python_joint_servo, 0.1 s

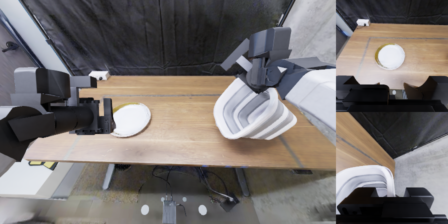R joints 9 100 99 -31 37 -44, 473 -306 295, 76 -49 -42, 9 -57 82, 19. L joints 1 74 72 -42 0 0, 336 255 214, 72 0 -69, 2 -100 1, 74. Camera 100 25 544, 68 3 -73, 2 -100 -2
right.servo_j([0.149, 1.752, 1.732, -0.538, 0.644, -0.767])
right.gripper.move(0.019)
left.servo_j([0.016, 1.285, 1.254, -0.738, 0.008, -0.005])
left.gripper.move(0.074)

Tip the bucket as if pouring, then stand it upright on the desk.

right.servo_j([0.159, 1.710, 1.717, -0.464, 0.682, -0.783])
right.gripper.move(0.000)
